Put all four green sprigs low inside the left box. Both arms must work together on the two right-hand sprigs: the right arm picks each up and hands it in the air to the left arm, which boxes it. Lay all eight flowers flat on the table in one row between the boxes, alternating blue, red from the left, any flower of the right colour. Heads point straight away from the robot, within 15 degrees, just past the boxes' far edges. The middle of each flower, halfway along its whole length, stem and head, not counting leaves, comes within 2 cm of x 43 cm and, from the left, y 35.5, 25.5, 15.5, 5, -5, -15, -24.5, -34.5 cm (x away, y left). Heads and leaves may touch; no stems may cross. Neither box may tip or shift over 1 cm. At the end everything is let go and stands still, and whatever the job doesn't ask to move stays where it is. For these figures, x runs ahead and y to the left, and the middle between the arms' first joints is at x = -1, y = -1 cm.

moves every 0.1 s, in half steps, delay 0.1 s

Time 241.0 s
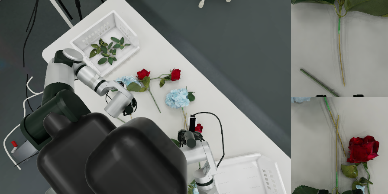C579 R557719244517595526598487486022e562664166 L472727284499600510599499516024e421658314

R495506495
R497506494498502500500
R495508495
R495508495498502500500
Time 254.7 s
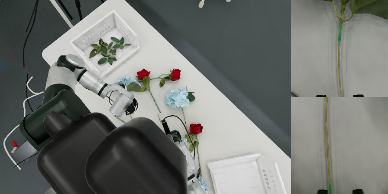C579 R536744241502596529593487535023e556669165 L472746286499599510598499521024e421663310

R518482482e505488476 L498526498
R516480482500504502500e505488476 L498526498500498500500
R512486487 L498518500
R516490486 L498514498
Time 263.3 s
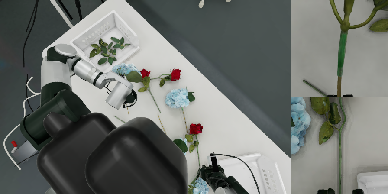C579 R583733200496595531599501512023e569626141 L474723296500599511600499510003e418653317

L503500527500512500498
L504498531500510500498
L507498529500512500498
L506498531502512500498
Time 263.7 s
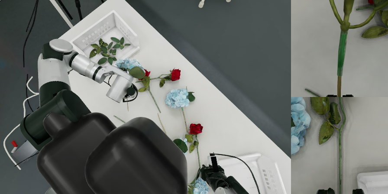C579 R583733200496595531599501512023e569626141 L474722301500599510600500501003e417648319

L502500518500506500498
L504500519500506498498
L505500525500512500498
L504500531500512500498
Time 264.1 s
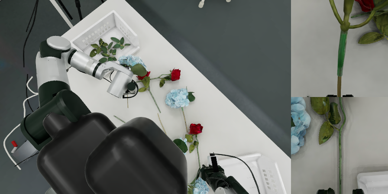C579 R583733200496595531599501512023e569626141 L475722305501599510600500495003e416646320

L506500531500512500498
L505500529500512500498
L507500529500512500498
L504500519500506500498
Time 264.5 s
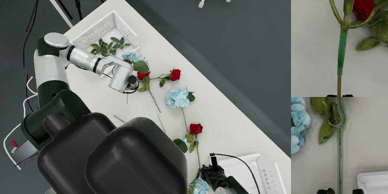C579 R583733200496595531599501512023e569626141 L476722311502600510599500486003e416643322

L504500519500506498498
L505500525500512500498
L504500533502512500498
L507500529500512498498
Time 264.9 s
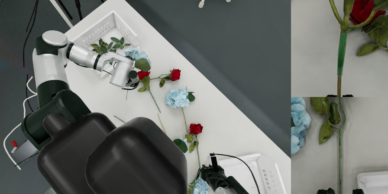C579 R583733200496595531599501512023e569626141 L477722315502599510598500479003e416641323

L505502529500512500498
L504500531500510500498
L504500519500506500498
L504500519500508500498
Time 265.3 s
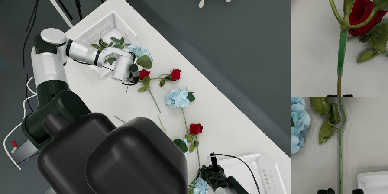C579 R583733200496595531599501512023e569626141 L478722321503599509596499472003e416639323

L505500523500512500498
L504500531502512500498
L504502531500512500498
L505502529500512500498
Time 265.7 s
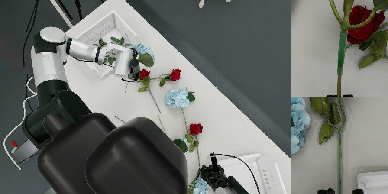C579 R583733200496595531599501512023e569626141 L479722327504600509593500463003e417638324

L505500529500510500498e500504498
L504500519500506500498e498506498
L504502517500506500498
L504504519498512500498
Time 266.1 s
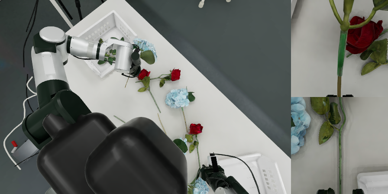C579 R583733200496595531599501512023e569626141 L479722331504599510591500458003e417638324

L507502527500512500498
L505502529500512500498
L507502527500512500498
L505502527500510500498
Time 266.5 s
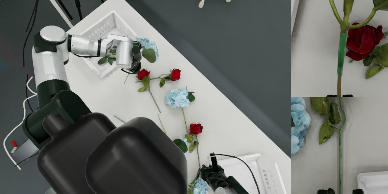C579 R583733200496595531599501512023e569626141 L480722337505599509587500450003e418637325

L506502515498508498498
L504504515498508498498
L505502523500510500498
L507502529500512500498
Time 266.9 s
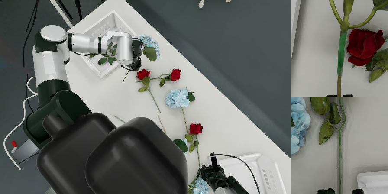C579 R583733200496595531599501512023e569626141 L481722342506599508582500443003e419637325

L507504525500512500498
L507504525500512500498
L507504525500512500498
L506502515500506500498
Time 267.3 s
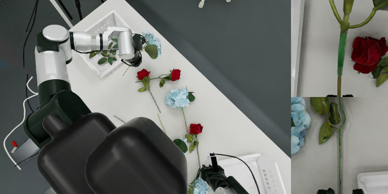C579 R583733200496595531599501512023e569626141 L482722347506599508578500437003e421637326

L505510511498506500498
L504520515498510500498
L504524521500510500498
L506522519500510500498
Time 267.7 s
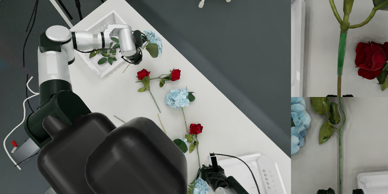C579 R583733200496595531599501512023e569626141 L483724351507599508574500433003e423639326

L506520517500508500498
L506522519500508500498
L506520517498510500498
L503524508
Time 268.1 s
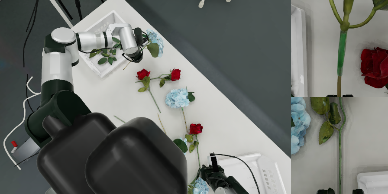C579 R583733200496595531599501512023e569626141 L483728356507599507569500428003e426641325

L502530502
L500534498
L500534498
L500534498
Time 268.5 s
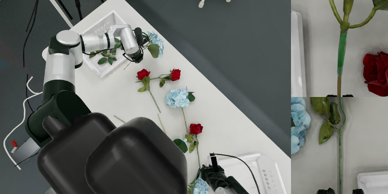C579 R583733200496595531599501512023e569626141 L484733357508599507568500427003e429644324

L498534498
L498534498
L498530498500502500498
L498530498
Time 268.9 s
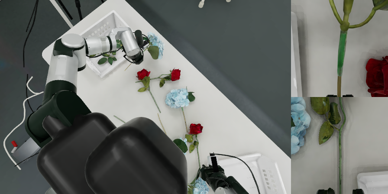C579 R583733200496595531599501512023e569626141 L484739357508599507568499427003e431648323

L498532498
L496534496
L498534496
L498534496
